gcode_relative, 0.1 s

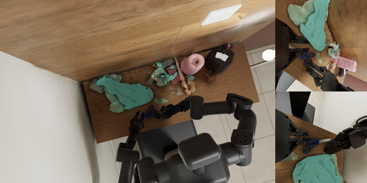R 226 80 32, -14 63 -77, 98 20 -1, 7. L 269 182 74, 58 -43 -69, -60 -80 0, 17. Camera 336 184 1496, 6 -1 -100, -26 -97 0

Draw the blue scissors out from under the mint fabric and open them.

T1 G91 G1 X-0.4 Y-0.1 Z-1.5 A0.0 B0.0 C0.0 S0.0
T2 G91 G1 X-1.3 Y-6.1 Z-2.1 A0.0 B0.4 C-0.7 S17.1
